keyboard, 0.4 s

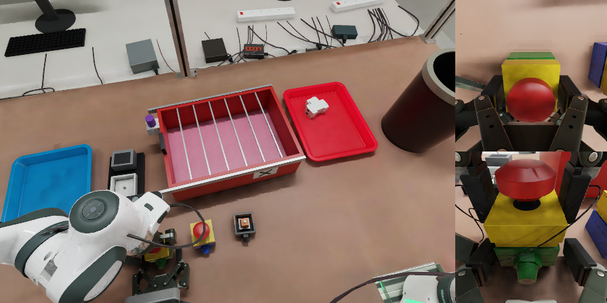R -196 774 92, -18 35 92, 98 -1 19, 82. L -202 729 100, 0 100 0, 98 0 19, 63. Camera 790, -1 88 48, 100 1 0

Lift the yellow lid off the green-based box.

L> r1 s1 x40
